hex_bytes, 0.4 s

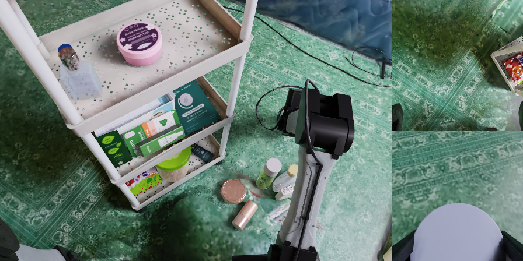R 398 851 537, 64 60 48, 61 -3 -79, 65. L -442 456 285, -1 89 46, 100 -2 6, 98. Camera 945, 0 87 49, 100 0 0

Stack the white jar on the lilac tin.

8177FC7E68067FE81461B800800800800800800000
